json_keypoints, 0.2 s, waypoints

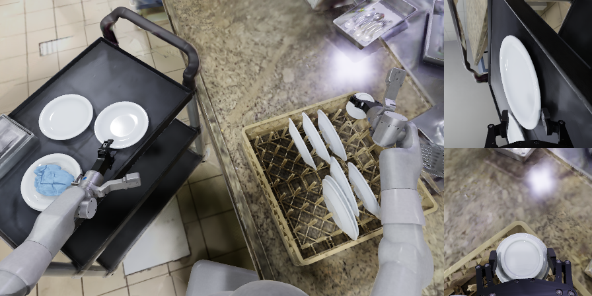R 783 -284 180, 80 -2 -61, -4 -100 -3, 71. L 450 554 95, 91 11 -41, -40 -6 -91, 48. Camera 121 80 1026, 41 9 -91, 22 -98 0
{"right": {"points": [687.6, -282.4, 252.4, 785.1, -239.1, 181.2, 781.0, -329.5, 178.3]}, "left": {"points": [341.0, 541.2, 143.7, 436.3, 552.2, 64.0, 463.5, 556.4, 125.8]}}

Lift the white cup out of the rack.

{"right": {"points": [687.5, -284.1, 255.7, 784.8, -261.4, 184.5, 782.3, -311.4, 182.9]}, "left": {"points": [340.9, 541.4, 143.6, 436.2, 552.3, 63.9, 463.5, 556.6, 126.0]}}
